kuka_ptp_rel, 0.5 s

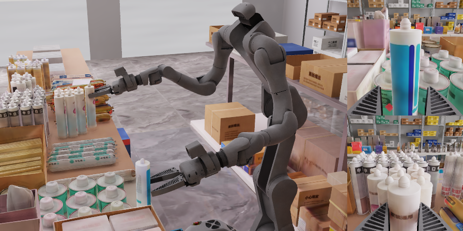R joints -51 -19 2 -122 28 -44 -21, 711 -318 199, 96 -12 -25, -13 -99 0, 46. L joints 60 23 -37 -95 -17 22 -32, 621 569 128, 97 2 -25, 2 -100 -1, 69. Base. Camera 915 1751 825, -28 -90 -34, -95 30 0

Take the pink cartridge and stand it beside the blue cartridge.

R: PTP_REL {A1 0.00, A2 0.36, A3 0.71, A4 -3.21, A5 1.07, A6 -3.48, A7 -1.30}
R: GRIP(33.8)
L: PTP_REL {A1 3.93, A2 -0.93, A3 -2.86, A4 -6.34, A5 -1.62, A6 3.14, A7 0.00}
L: GRIP(70.8)
